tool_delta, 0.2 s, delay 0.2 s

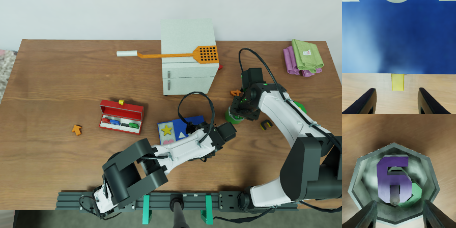R 290 716 267, 10 99 13, 93 -5 -37, 42. L 108 753 111, -2 100 -1, 99 3 15, 39. Camera 794, 1 94 34, 100 -1 0

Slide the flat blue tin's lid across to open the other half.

R550493456505501541518 L502501515500500499501
